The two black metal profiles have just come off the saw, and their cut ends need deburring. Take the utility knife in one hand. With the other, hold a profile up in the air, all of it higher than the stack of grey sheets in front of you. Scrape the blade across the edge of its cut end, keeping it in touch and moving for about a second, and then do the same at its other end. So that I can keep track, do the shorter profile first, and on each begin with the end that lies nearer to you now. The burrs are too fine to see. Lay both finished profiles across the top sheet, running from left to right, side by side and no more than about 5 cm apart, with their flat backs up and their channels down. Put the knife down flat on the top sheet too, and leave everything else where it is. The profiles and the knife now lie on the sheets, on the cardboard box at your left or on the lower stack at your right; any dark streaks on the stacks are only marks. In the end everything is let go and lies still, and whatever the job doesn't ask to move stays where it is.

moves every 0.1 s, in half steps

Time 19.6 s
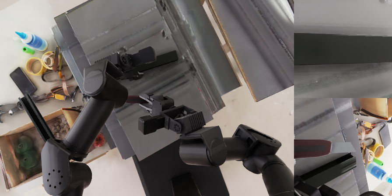C587 R485704255435569532505461592026e584696207 L480723286532594511529501404047e439652202

hold
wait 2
L500494500
L500488500
L499490502
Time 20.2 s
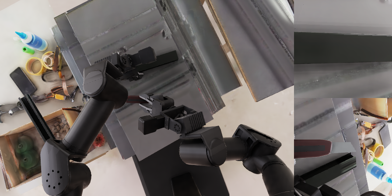C587 R485704255435569532505461592026e584696207 L480722286532594511530501404047e439652202

L499494502
hold
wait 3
L498480499
L496462498
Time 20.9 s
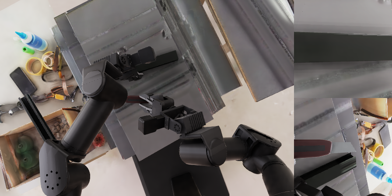C587 R485704255435569532505461592026e584696207 L480721286532594510529501404047e438651202

L490440502
L488428501
L463444494504488500500
L438466485508480497500
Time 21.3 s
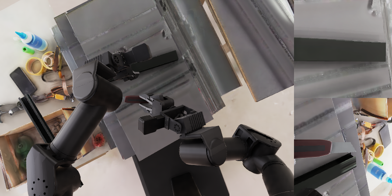C587 R485704255435569532505461592026e584696207 L477709285532594513532502405047e433646200

L408498469509468496522
L392520461512460495522
L387530449513456493514
L387530445513454493500e443562398
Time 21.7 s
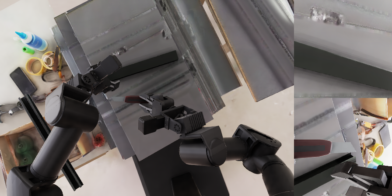C587 R485704255435569532505461592026e584696207 L453710278528590533560510421068e417653183

L388530439513454493500e456566391
L394532435514452491500
L400530429511452492500
L403526426511452492500
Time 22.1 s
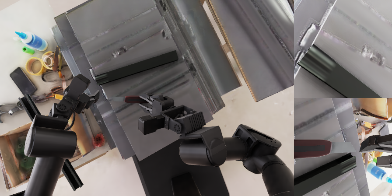C587 R485704255435569532505461592026e584696207 L434713268519585549582514444068e411663164

L413524425511456492500
L420524424511456492500
L429522424510458494500
L434520424510460494500
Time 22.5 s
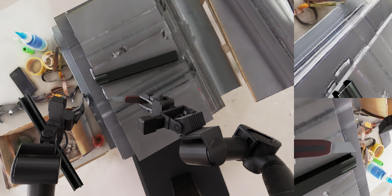C587 R485704255435569532505461592026e584696207 L417715255505579561595514474068e411671144

L439516423510460494500
L444516421511460492500
L449514417511458492500
L449512412511456492500
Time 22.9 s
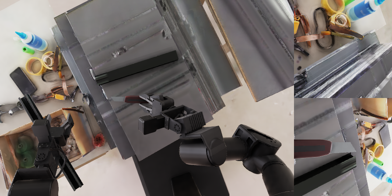C587 R485704255435569532505461592026e584696207 L402715239486572568599511508068e421681125

L450508401512454490500
L449506392514450491500
L458504394514452491500
L470502403512456490500
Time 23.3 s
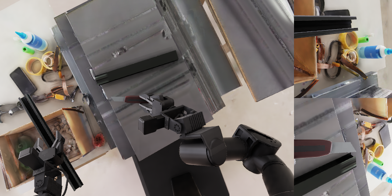C587 R485704255435569532505461592026e584696207 L392715219467566567591504541068e439689112

L477500427510468494500
L485500447506478497500e548506469
L493502471503488499500
L499502488
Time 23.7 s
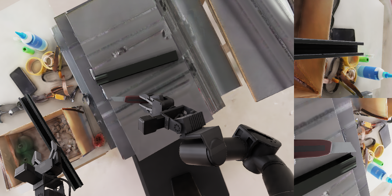C587 R485704255435569532505461592026e584696207 L390714211460564565585500553068e448691107

L502502496
hold
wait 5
L493514510
L486528518
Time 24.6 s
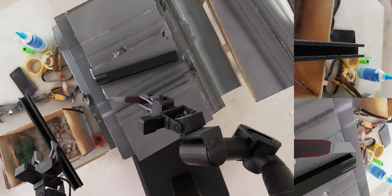C587 R485704255435569532505461592026e584696207 L389716211459564565585500553068e448691107

L485542524498500499500
L483548527
L492546519
L500542509
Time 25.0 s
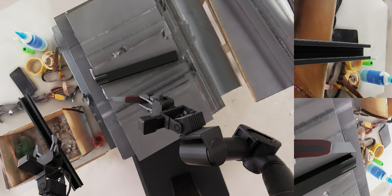C587 R485704255435569532505461592026e584696207 L386725215458564565584501554068e446692109

L502534501
L503528499
L502516501498502499460
L502508501499502497460
